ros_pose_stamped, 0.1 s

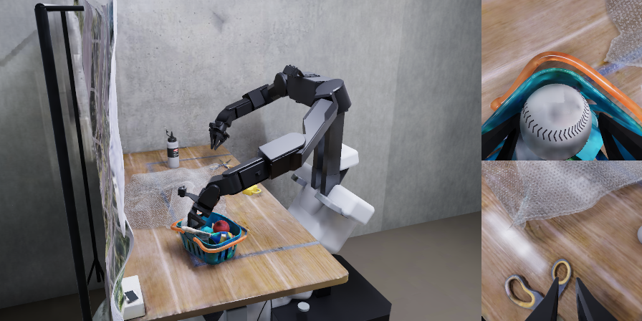R 346 -372 117, 49 38 -78, 65 -76 3, 18. L 643 364 96, 44 -24 -87, -47 -88 0, 85. Camera 947 1686 824, -32 -88 -34, -94 34 0
right_pose: {position: {x: 0.3461, y: -0.3721, z: 0.1172}, orientation: {x: -0.884, y: -0.331, z: -0.314, w: 0.100}}
right_gripper: {position: 0.0181}
left_pose: {position: {x: 0.6435, y: 0.3642, z: 0.0963}, orientation: {x: 0.937, y: -0.235, z: 0.249, w: 0.064}}
left_gripper: {position: 0.0847}

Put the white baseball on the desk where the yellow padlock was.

right_gripper: {position: 0.0183}
left_pose: {position: {x: 0.6476, y: 0.3652, z: 0.0951}, orientation: {x: 0.938, y: -0.235, z: 0.249, w: 0.064}}
left_gripper: {position: 0.0857}
